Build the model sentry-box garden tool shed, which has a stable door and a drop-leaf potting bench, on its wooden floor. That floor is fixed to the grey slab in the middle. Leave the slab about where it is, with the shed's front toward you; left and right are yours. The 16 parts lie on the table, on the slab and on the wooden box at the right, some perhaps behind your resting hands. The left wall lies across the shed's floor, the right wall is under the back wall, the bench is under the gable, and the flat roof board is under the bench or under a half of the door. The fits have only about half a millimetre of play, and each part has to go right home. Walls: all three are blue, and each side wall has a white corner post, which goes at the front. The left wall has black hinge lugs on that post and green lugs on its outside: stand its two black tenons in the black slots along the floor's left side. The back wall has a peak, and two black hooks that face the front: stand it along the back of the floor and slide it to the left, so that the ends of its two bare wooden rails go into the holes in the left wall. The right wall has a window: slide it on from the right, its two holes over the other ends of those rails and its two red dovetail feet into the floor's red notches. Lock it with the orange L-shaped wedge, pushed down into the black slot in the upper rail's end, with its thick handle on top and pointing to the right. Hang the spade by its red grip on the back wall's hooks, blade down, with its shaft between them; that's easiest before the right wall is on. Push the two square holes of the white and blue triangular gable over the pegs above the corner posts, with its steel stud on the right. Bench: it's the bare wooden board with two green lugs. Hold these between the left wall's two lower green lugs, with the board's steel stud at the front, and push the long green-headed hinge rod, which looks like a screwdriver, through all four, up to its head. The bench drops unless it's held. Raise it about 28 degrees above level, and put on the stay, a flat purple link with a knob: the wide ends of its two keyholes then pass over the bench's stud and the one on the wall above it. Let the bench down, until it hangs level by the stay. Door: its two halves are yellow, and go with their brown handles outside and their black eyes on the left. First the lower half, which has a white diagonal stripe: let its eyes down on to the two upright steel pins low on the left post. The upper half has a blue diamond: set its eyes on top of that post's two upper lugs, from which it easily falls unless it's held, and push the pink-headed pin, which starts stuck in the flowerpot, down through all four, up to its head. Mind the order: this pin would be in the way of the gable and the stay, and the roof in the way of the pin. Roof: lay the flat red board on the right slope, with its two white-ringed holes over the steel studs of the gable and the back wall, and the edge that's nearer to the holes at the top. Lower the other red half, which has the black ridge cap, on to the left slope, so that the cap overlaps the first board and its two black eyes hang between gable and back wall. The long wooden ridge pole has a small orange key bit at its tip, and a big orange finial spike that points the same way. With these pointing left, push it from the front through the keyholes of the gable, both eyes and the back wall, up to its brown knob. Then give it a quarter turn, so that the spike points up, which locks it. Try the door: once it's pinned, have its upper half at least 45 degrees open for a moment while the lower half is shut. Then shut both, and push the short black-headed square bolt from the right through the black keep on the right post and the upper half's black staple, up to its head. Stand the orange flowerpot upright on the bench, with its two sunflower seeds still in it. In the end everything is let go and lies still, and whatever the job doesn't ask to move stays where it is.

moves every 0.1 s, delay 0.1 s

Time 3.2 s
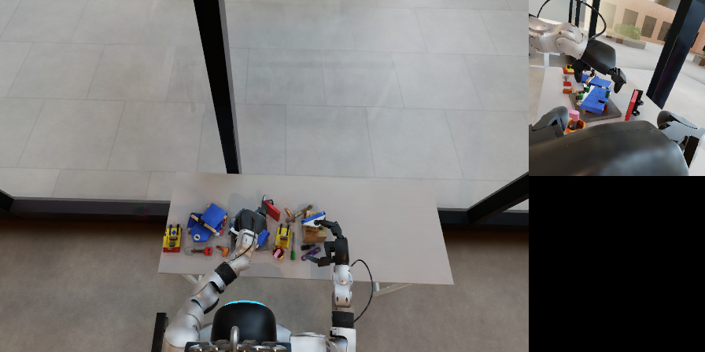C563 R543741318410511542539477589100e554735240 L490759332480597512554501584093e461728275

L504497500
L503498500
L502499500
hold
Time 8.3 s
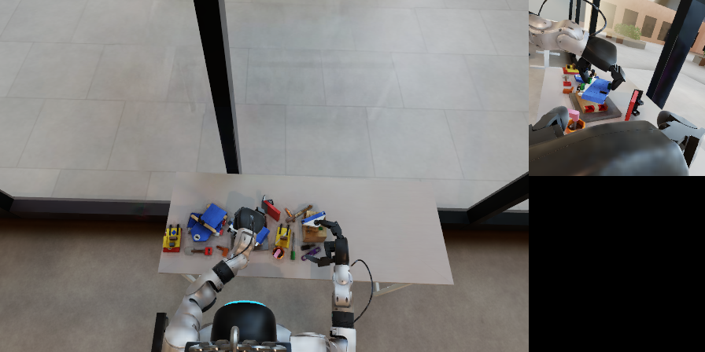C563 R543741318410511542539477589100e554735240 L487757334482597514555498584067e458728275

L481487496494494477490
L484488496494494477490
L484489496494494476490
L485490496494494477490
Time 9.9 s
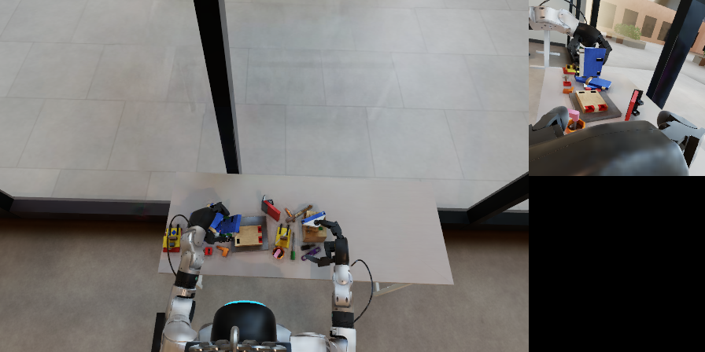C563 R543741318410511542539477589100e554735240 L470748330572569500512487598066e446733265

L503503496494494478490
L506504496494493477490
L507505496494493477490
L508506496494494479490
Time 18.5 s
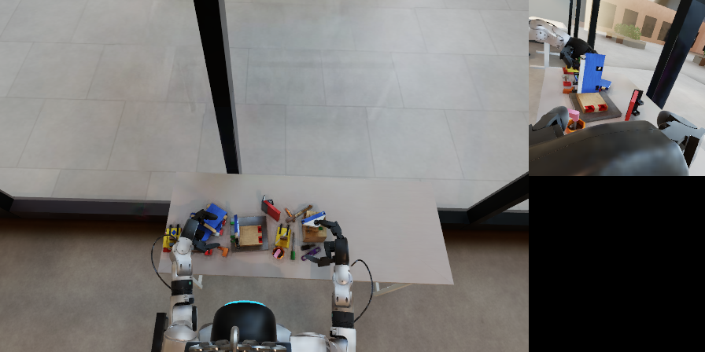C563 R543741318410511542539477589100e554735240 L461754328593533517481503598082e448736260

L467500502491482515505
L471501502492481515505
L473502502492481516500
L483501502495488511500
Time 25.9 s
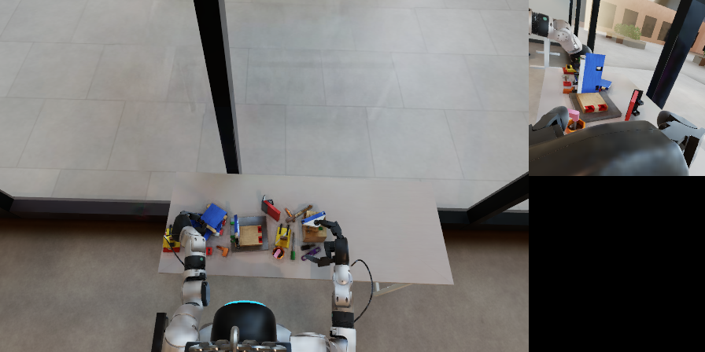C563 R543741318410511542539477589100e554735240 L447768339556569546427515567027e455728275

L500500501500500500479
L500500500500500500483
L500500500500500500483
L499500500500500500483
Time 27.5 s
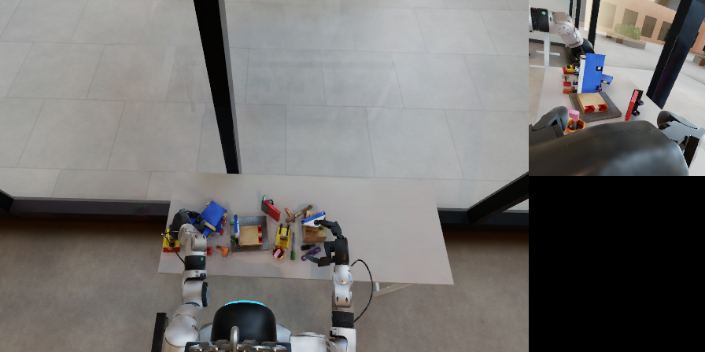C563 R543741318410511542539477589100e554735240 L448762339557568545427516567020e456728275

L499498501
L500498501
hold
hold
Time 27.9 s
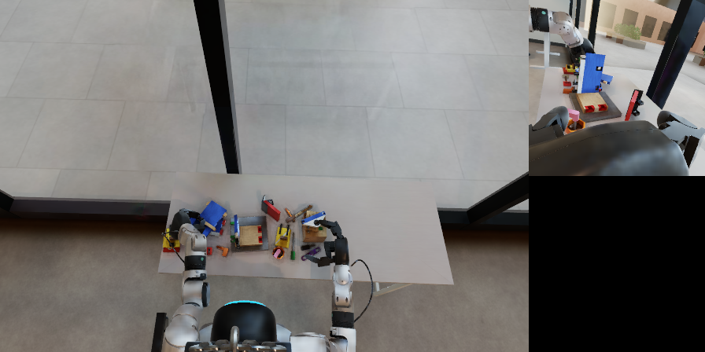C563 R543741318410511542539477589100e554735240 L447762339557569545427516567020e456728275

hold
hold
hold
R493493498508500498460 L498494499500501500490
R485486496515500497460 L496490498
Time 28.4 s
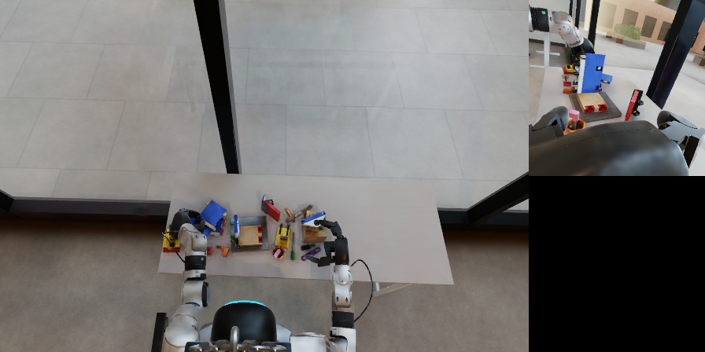C563 R543741318410510543539476589096e554735240 L447761339556569546427515567020e455728275

R479482494521499495460 L494482496500504500490
R477482494522498494460 L493480494499506501490
R478484494523498494464 L492472491498509502490
R478486493523499494476 L494467489497511502490
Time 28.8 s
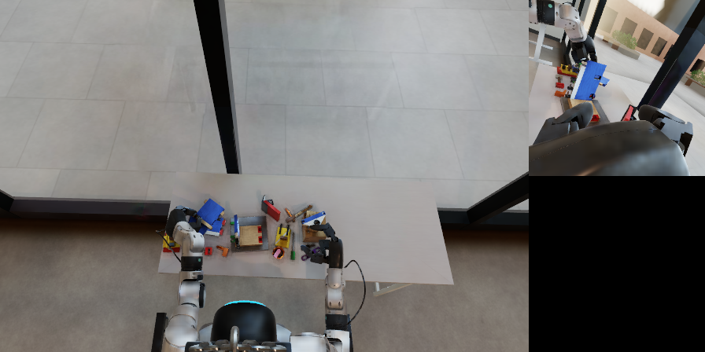C563 R537736317410505544537455581047e550737238 L445754339559569543431515571020e452728275

R479490493521499495488 L496463487497513502490
R479490494519499495500 L500463485497515501490
R483493496515499496500 L501471487497513501490
R483494496515499496500 L504470487497514501490
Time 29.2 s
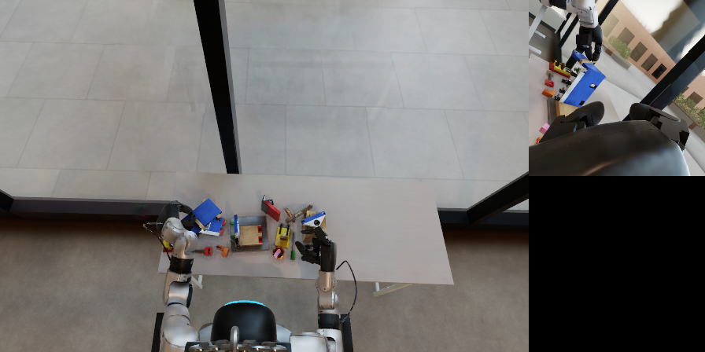C563 R531732315411500545534435568029e546739239 L444741335562572531443514581020e443725275

R482495495517498496500 L506467487497515501490
R484496495514498496500 L503471489498512501490
R482497494515498496500 L508473488498514500490
R479496494517498496500 L511471486497516500490
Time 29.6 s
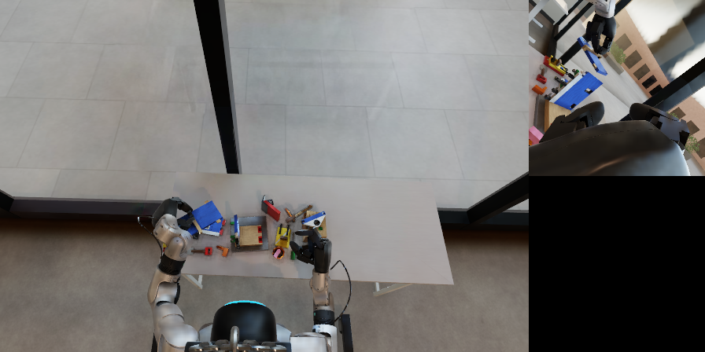C563 R526730314411497545530422555029e544740242 L446731331565574517458515590020e435719276

R475497494521498495500 L516468485497519501490
R475499493521498495500 L521472484497520500490
R474501493521498494500 L527479484496521500490
R473501494521498494500 L529483484497520500490
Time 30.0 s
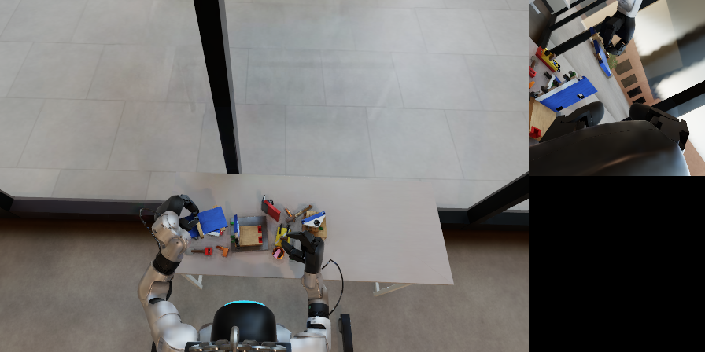C563 R519728313410492543525409534029e540741247 L453720327565576500480517597020e432713277

R472503494520498494500 L533488485497520501490
R472504494520497495500 L534491486497519501490
R479505495513497496500 L524495490497512500490
R482504498508497497500 L522499492497510499490
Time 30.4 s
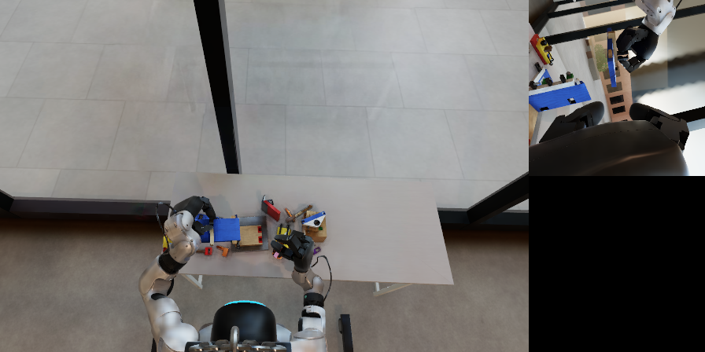C563 R511728311409488540518402510029e537740254 L465716321560578481505520598020e434710280

R484503500504498499500 L521501494498508499490
R483501502503498500500 L523500495499509498490
R485501501502499500500 L518499496499506499490
R489501500 L513500498499504499490e504496504
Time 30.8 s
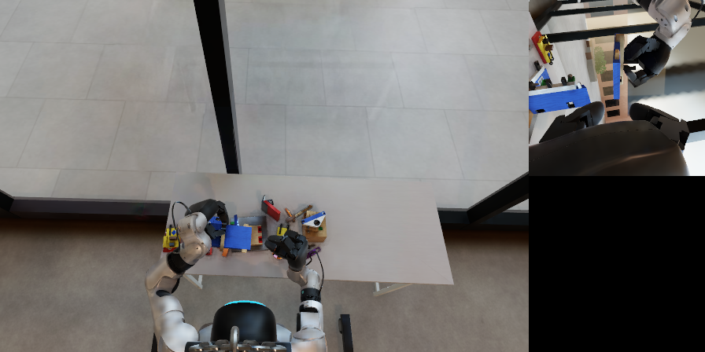C563 R507729312409487539515401504029e536740256 L474718318556578471518523596020e437709282

R492500500 L510501500500502499490e502495503
R494499500 L508502500499501498490
R495499500 L507501500499500497490
R495499499 L506500501499500497490
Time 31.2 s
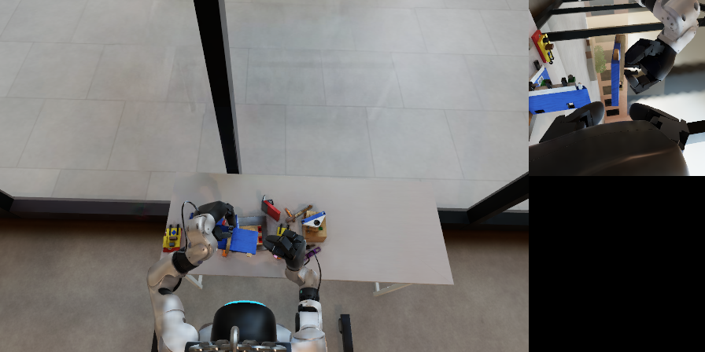C563 R506729312409488539515401504029e535740257 L478719317553579468523524595020e439708283

R495499499 L506499502500500497490
R496499500 L506499502
R498499500 L504498503500499498490
L501497503
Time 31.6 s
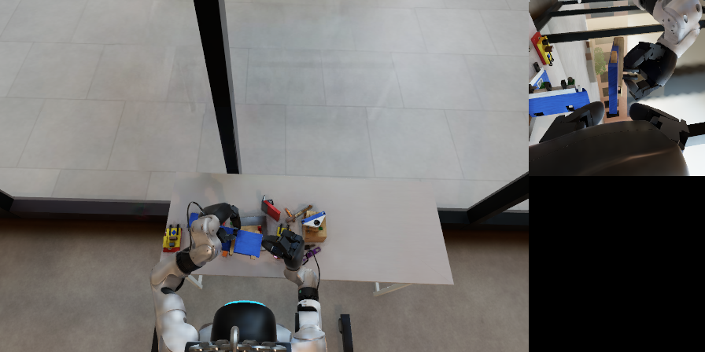C563 R505729312408487538515401504029e535740257 L481720316552578466526524594020e440709284

L498497504500498498490
L497497504500497497490
L497496505500497497490
L497496505500497497490
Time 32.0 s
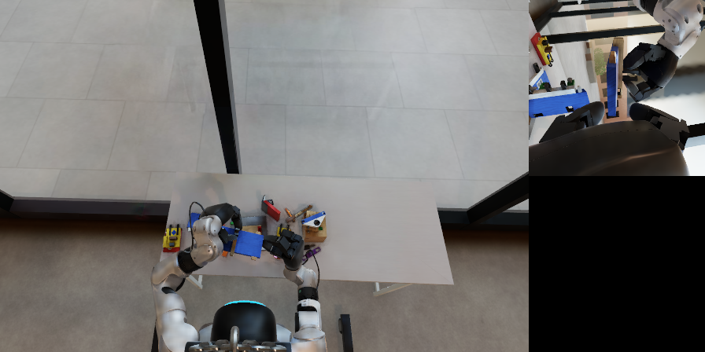C563 R505729312408487538515401504029e535740257 L482720316551578465527524593020e441709284

L497498503500497498490
L499499502
hold
hold
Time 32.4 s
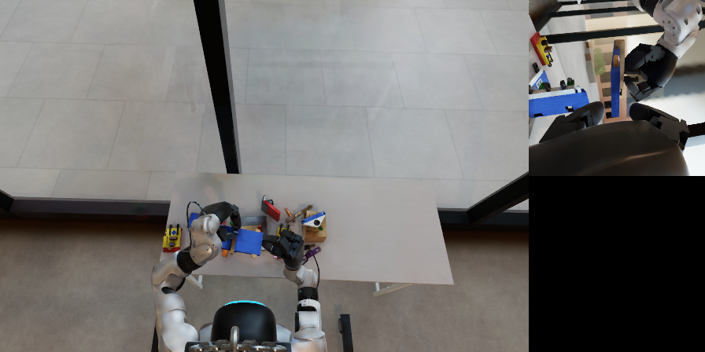C563 R505729312408487538516401504029e535740257 L481719317554578467525523594020e441709284

hold
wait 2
R495499502
R491499503500499500500
R490499504
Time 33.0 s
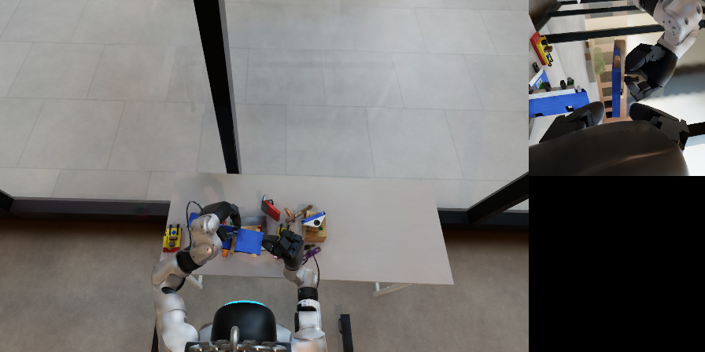C563 R505729312409487538516401504029e535740257 L481719317554577467524523594020e441709284

R490499503
R491500503
R491499503
R492500503
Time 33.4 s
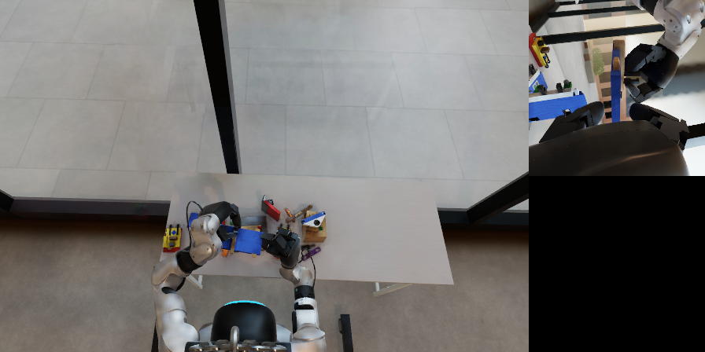C563 R502728313409486538517401504029e533740258 L481719317554577467524523594020e441709284

R492500502501498499500
R492500502
R493500502
R496500501
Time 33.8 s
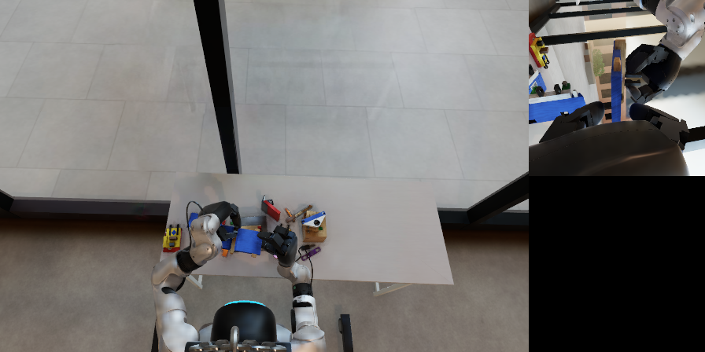C563 R500728314408486537516401504029e532739260 L481719317554577467524523594020e441709284

R497500500
R498499500
hold
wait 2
R499499500500500499472
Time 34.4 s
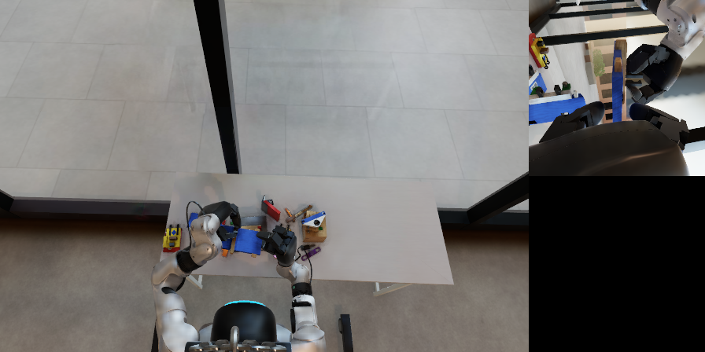C563 R499729314408487537516401504029e532739260 L481719317554577467524523594020e441709284

R499499500500500499472
R500499500500500500482
R501500500500500501495
R501500500500500501495
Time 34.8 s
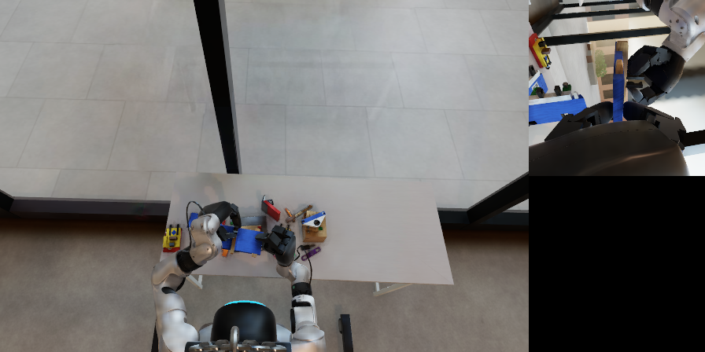C563 R499728314408488536514401504009e532739260 L481719317554577467524523594020e441709284

R501500500500500501495
hold
hold
hold
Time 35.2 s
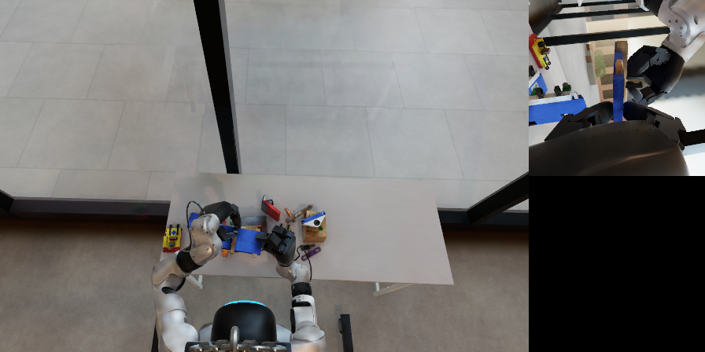C563 R499728314408487536515401504009e532739260 L481719317554577467524523594020e441709284

hold
L499500500500500500520
L499500500500500500520
L499500500500500500516
L500500499500501500511
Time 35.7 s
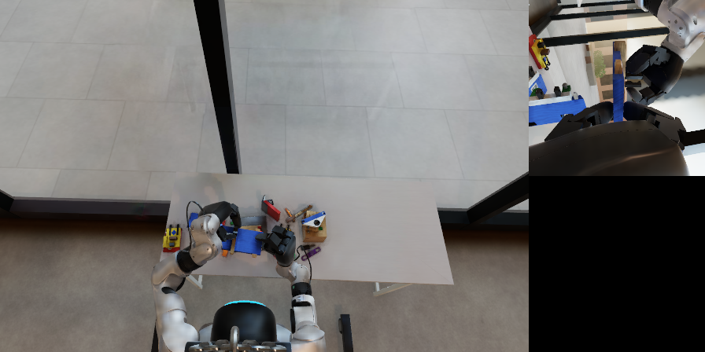C563 R499728314408487536516401504009e532739260 L481719317554578467524523594025e441709284

L500500499500501500508
L500500500500500499506
L500499500500500499506
L500499499500500500505
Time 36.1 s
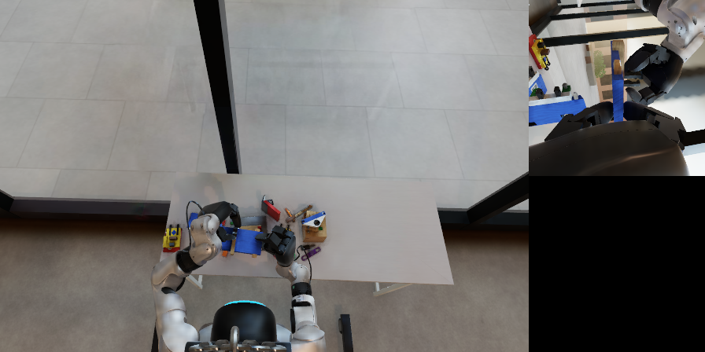C563 R499728314408487536516401504009e532739260 L481719317554577467524523594030e441709284

L501500499500501500505
L501500499500500500505
L501500500500500500505
hold
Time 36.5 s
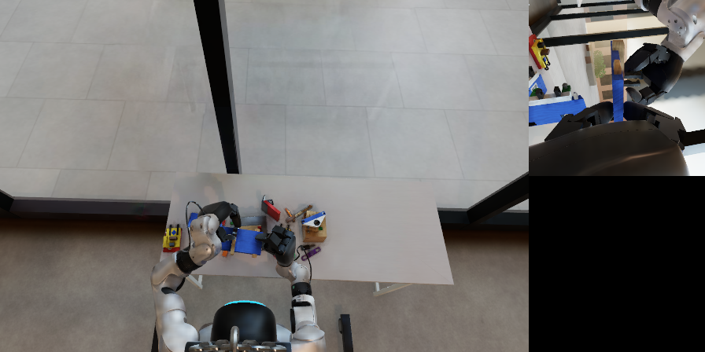C563 R499728314408487536516401504009e532739260 L481719317554577467524523594030e440709284

hold
L498497501
L496494503
L494490505
L492487507
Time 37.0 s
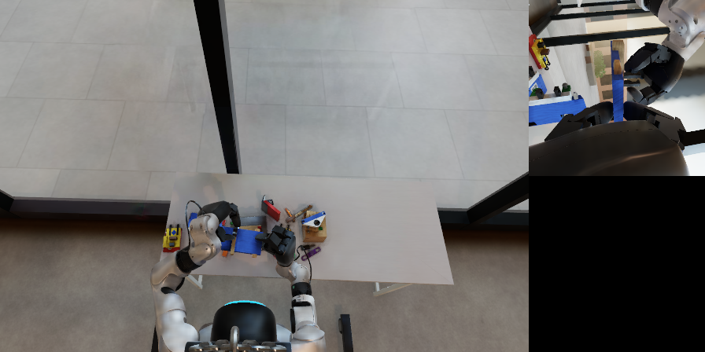C563 R499728314408487536516401504009e532739260 L481718317554578467525523594031e440708284

L490486507
L489486507
L492490505
L496494503
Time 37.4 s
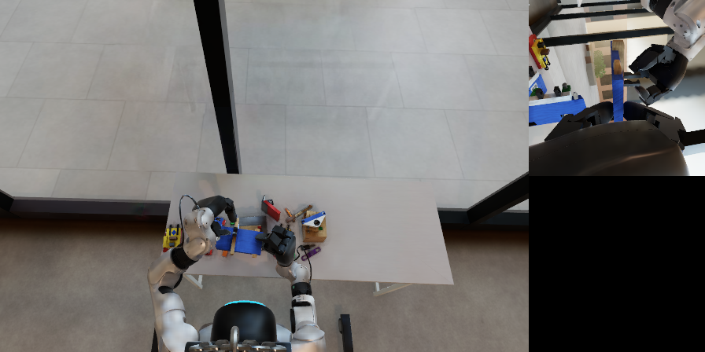C563 R499728314408487536516401504009e532739260 L478714320554578467524523594031e439706285

L499498501
L499498501
L499498501
L499498501
hold
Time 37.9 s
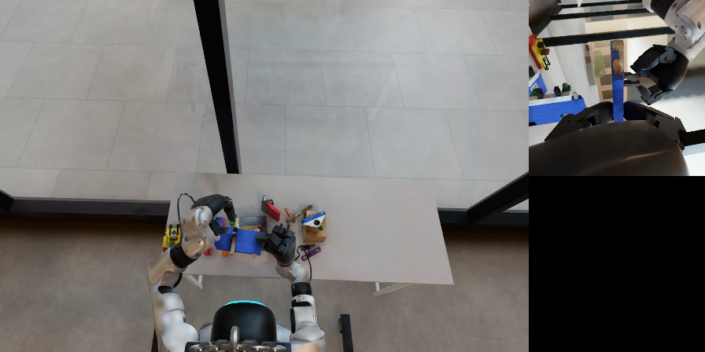C563 R499728314408487536516401504009e532739260 L477713320554577467525523594031e439705285

hold
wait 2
R498495500502499497495 L489494498493499497495
R496490501504497495495 L477488496487498495495
R492483501508494491495 L470486495482497492500
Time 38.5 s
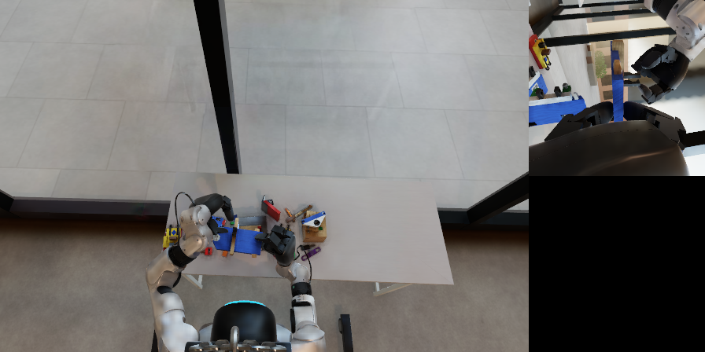C563 R498728314407488535514401503009e532739261 L475712320556575464524527593031e438704285

R491479502510493489495 L472489493480497491500
R489481501511491486495 L475492493479497489500e485484493
R488483501512491485495 L476494493479497489500e485484492
R488487502512491485495 L479497493478497488500
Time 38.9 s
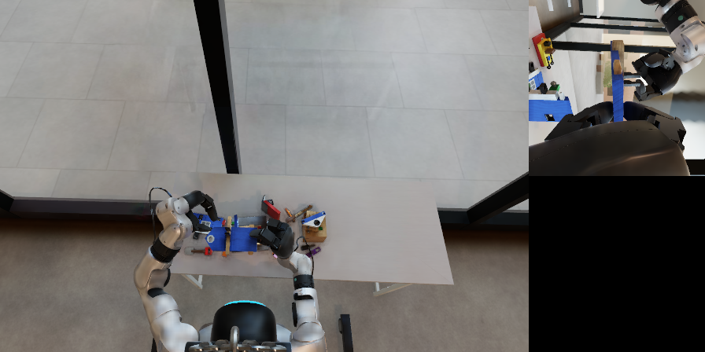C563 R495721315404498526500400492009e534736265 L464708318565560453522544587030e432700282

R487492502512490484495 L481500493478496487500
R488497503511490484495 L481500493479495487500
R489501503510491484495 L480501493481494487500
R488506503510491484495 L482503493481494486500e492495493
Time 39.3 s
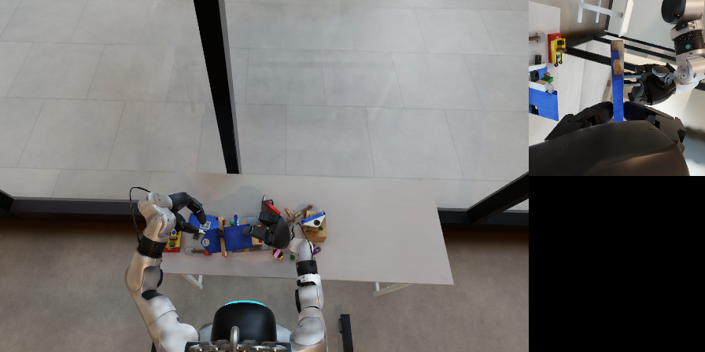C563 R490718316402514515482405476009e536730274 L457707316575537445525561575030e429696281

R489510503511492484495 L483505493481493486500e492495493
R494509503507495489495 L485508493481493486500
R499506502503498495495 L487509494482493485500
R502501502 L487511494482492485500
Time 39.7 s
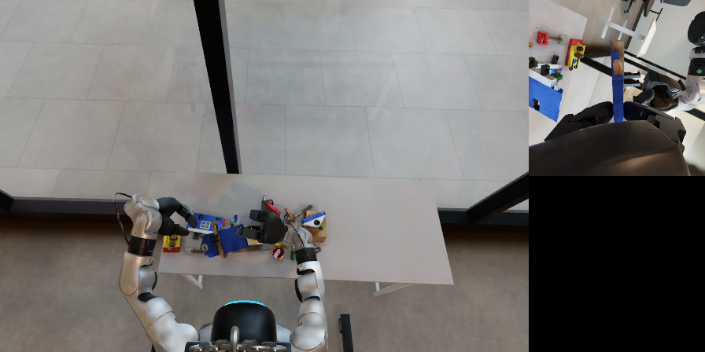C563 R486720317405529507470412464009e536724280 L451709314584513447530571564030e427695279

R503498503 L487511494483490485500
R503497503 L489514494483490485500
R503496503 L490515493484489484500
R502497502 L492517494484488484500
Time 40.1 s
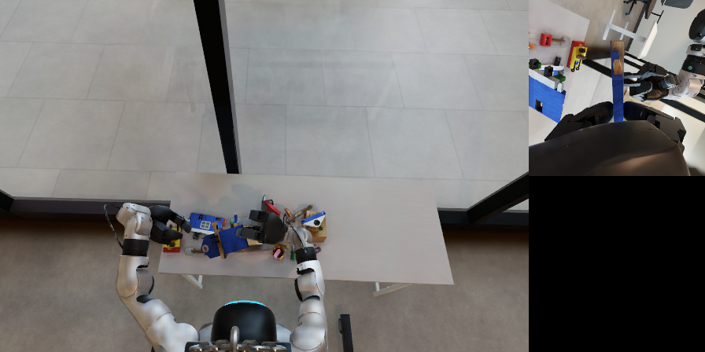C563 R486721317405530507470412464009e536723280 L447712312589489456536577554030e425697277

R501497502 L493517494485487484500
R501497501 L495516495486486484500
L497518495487486484500
L499520496488486484500e494512489
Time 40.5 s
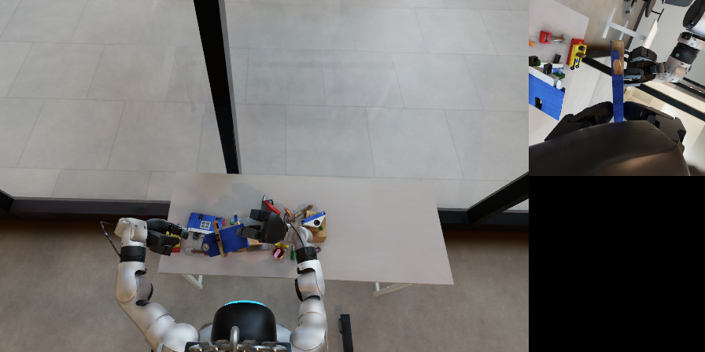C563 R486720317405529508470412463009e536723281 L445719310591467474542579546030e423702274

L501520496489485484500e495512488
L503523495488484485500
L505525495488484485500
L508523496491484485500
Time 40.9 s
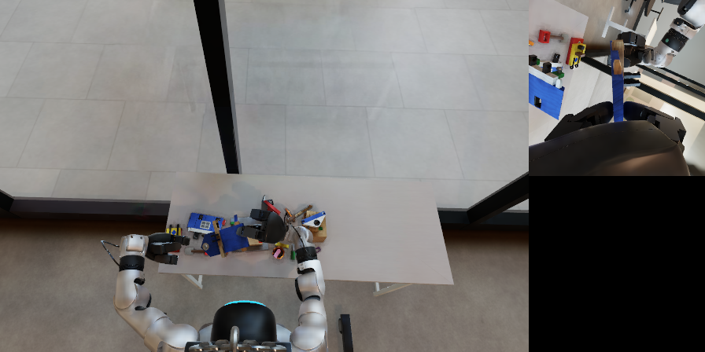C563 R486720317405529508470412463009e536723281 L445727308587450496547578543030e422708269

L508524497492483485500
L505515498494488490500
L505512499496491492500
L505512498496492494500
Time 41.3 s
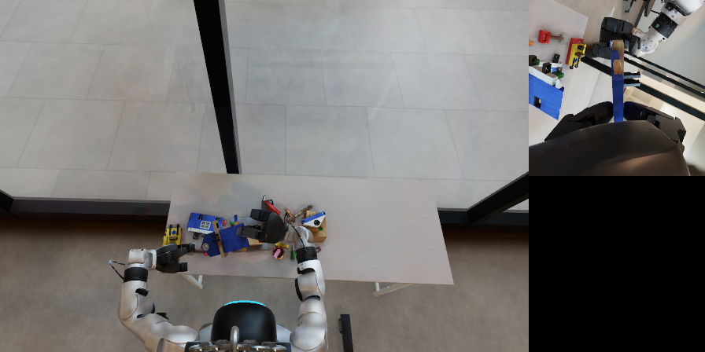C563 R486720317405529508470412463009e536723281 L448735307578439515550575544030e422716264

L506516497496492493500
L505512497497493494500
L504511498497494495500
L501507498498496497500
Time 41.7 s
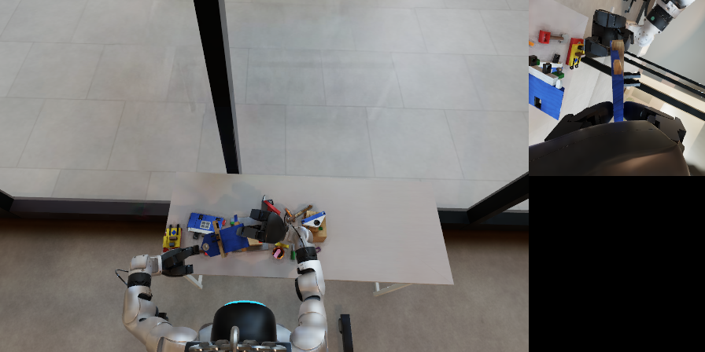C563 R486720317405529508470412463009e536723280 L450739306573435524550573546030e424719262

L504503499498498498500
L505502499498498499500
L508502499498498498500
L509501499498498497500
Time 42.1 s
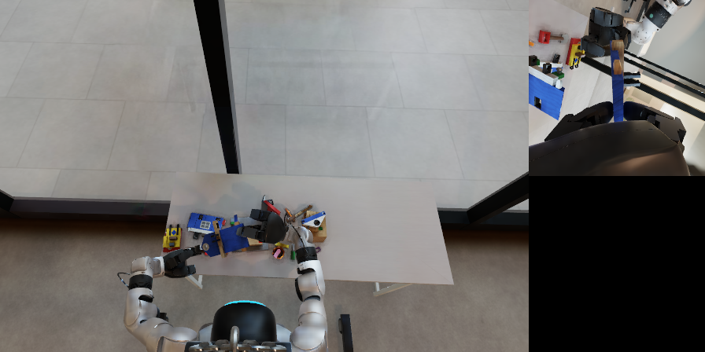C563 R486720317405529508470412463009e536723280 L451740307571435526550573547030e424721261

L507501498498499497500
L504500498
L502501497
L501502497
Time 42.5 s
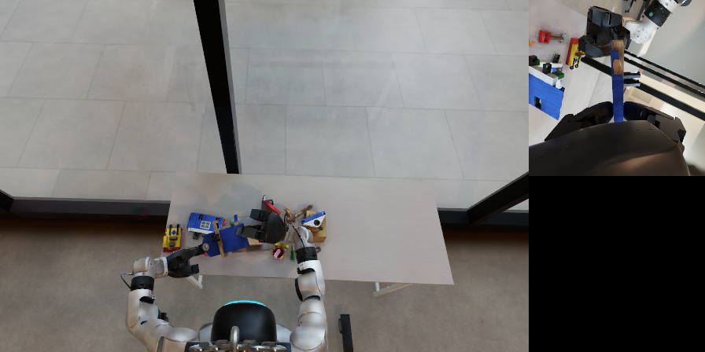C563 R486720317405529508470412463009e536723280 L453740307570434528550573547030e425722260

L501501497
L501502497
L501501497
L501501498
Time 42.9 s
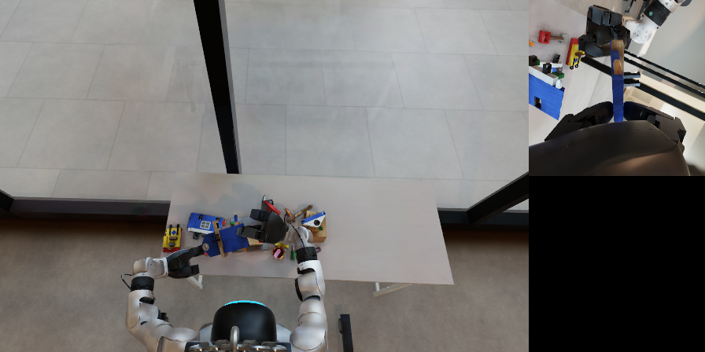C563 R486720317405529508470412463009e536723280 L453740307569434528550573547030e425722260

hold
hold
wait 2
L504495502
L508491504501499500500
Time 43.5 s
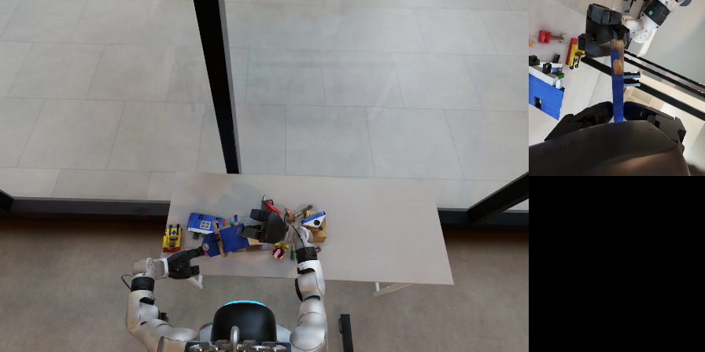C563 R486720317405529508470412463009e536723280 L453741306569434528551573546030e425722260

L510487506
L510486506502498499500
L508488505
L507490504
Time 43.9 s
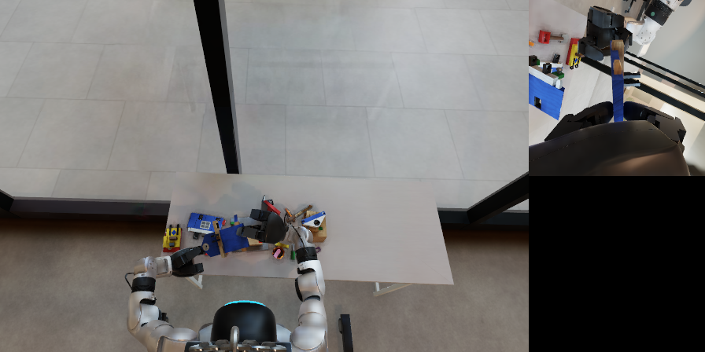C563 R486720317405529508470412463009e536723280 L457737308569434529550573547030e425723259

L504493503
L502496502
L500498501
hold
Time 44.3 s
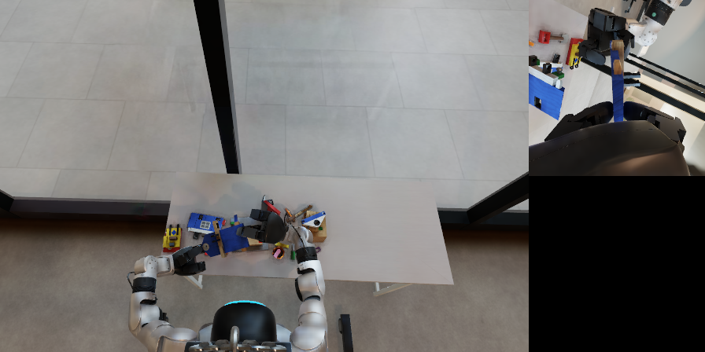C563 R486720317405529508470412463009e536723280 L458736308569433529550572547030e426724259

hold
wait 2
L500499501501499500471
L500499500501500500471
L500499500501500500481
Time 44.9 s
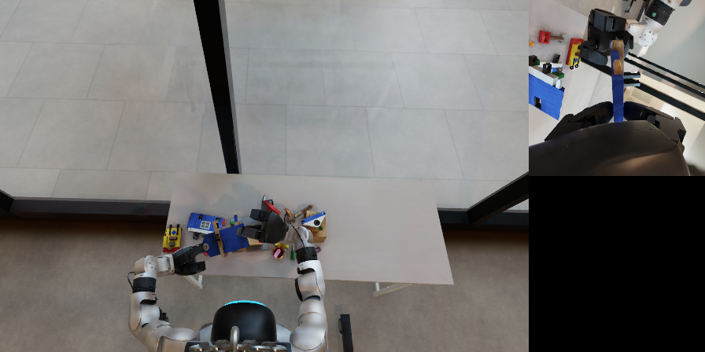C563 R486720317405529508470412463009e536723280 L458735309568433529550572548016e426724259

L500500500500500500493
L500500500500500500493
L500500500500500500493
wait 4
R500500500500500500519
R500500500500500500519
R500500500500500500515
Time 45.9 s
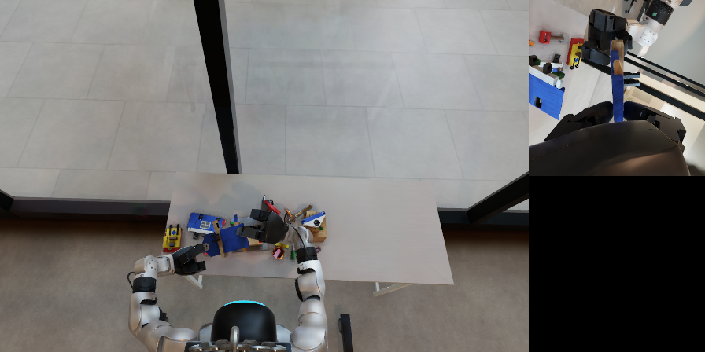C563 R486720317405529508470412463011e536723280 L458735309568433529550572548011e426724259

R499501500499500500510
R499501500499501500508
R499501500500501500506
R499501500500500499505
